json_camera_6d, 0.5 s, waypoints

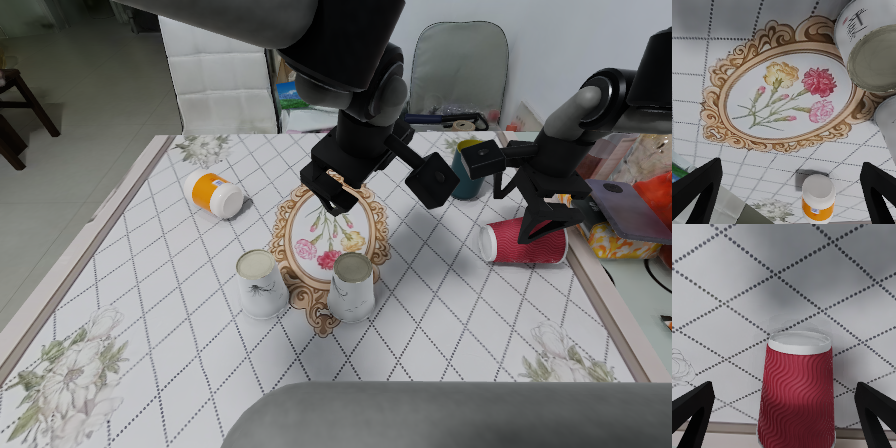R 258 -14 484, -11 68 72, -4 -73 68, 89. L 23 -50 435, -6 46 88, -61 69 -40, 89. Base. Camera 452, 0 -70 -72
{"right": {"position": [0.258, -0.014, 0.484], "rotation": [-0.994, -0.044, -0.105, -0.040, -0.729, 0.684], "gripper": 0.089}, "left": {"position": [0.023, -0.050, 0.435], "rotation": [0.793, 0.561, -0.240, -0.607, 0.687, -0.401], "gripper": 0.089}, "base": [0.000, 0.000, 0.000]}

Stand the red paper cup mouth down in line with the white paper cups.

{"right": {"position": [0.271, -0.024, 0.491], "rotation": [-0.994, 0.105, 0.036, -0.052, -0.726, 0.686], "gripper": 0.090}, "left": {"position": [0.023, -0.050, 0.435], "rotation": [0.792, 0.561, -0.239, -0.607, 0.686, -0.400], "gripper": 0.090}, "base": [0.000, 0.000, 0.000]}
